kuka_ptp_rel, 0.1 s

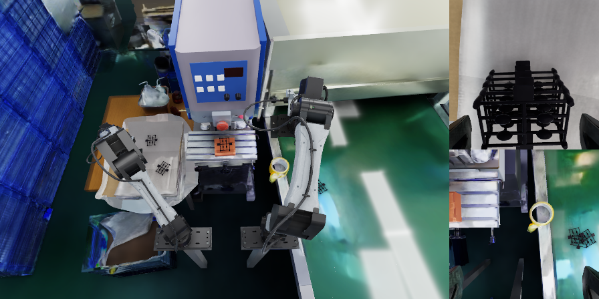R joints -13 77 97 -84 -6 -11, 273 -206 477, 45 0 -89, -1 -100 0, 91. L joints 39 134 95 -49 2 29, 347 431 131, 5 -1 -100, 17 -99 2, 81. Camera -180 -4 1106, 52 1 -85, -1 -100 -1

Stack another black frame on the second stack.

R: PTP_REL {A1 -1.05, A2 -0.95, A3 -3.76, A4 2.79, A5 0.20, A6 -0.21}
R: GRIP(82.6)
L: PTP_REL {A1 -0.07, A2 -1.27, A3 -0.05, A4 -0.71, A5 -0.05, A6 0.11}
L: GRIP(81.9)
